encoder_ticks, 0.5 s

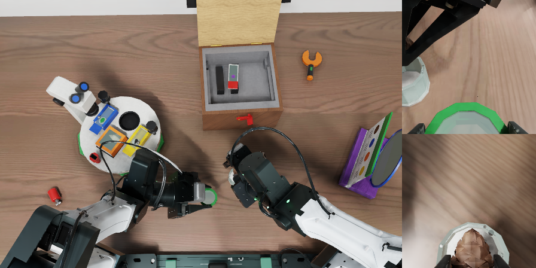R joints 44 73 26 -8 3 4, 224 -57 61, 47 34 -82, 60 -80 1, 22. L joints -24 84 14 19 55 45, 166 28 75, 1 -90 -44, -100 -2 0, 44. Camera 19 23 914, 35 2 -94, 0 -100 -2
2544,2882,2346,1961,2088,2096,22,1773,3004,2205,2264,2674,2561,44

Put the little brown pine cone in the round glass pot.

2539,2915,2320,2020,2080,2083,17,1773,3004,2205,2264,2674,2561,38
